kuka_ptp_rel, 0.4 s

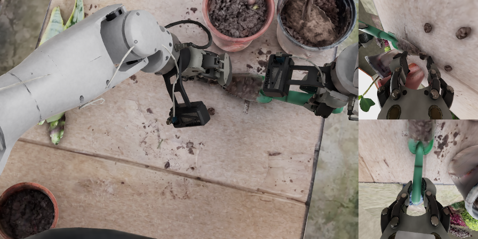R joints -7 -61 -12 -57 -31 -54 44, 488 -182 62, -7 20 -98, 100 2 -7, 23. L joints 29 -78 -14 -46 153 -13 41, 499 -2 26, 13 -63 -76, -16 75 -64, 45. Camera 202 -6 1024, 19 5 -98, 25 -97 0

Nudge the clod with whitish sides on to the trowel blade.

R: PTP_REL {A1 2.08, A2 -2.20, A3 -4.77, A4 0.53, A5 2.51, A6 1.90, A7 -1.88}
R: GRIP(0.0)
L: PTP_REL {A1 -0.18, A2 0.99, A3 -0.25, A4 -2.15, A5 -0.13, A6 -1.33, A7 -0.10}
L: GRIP(45.0)
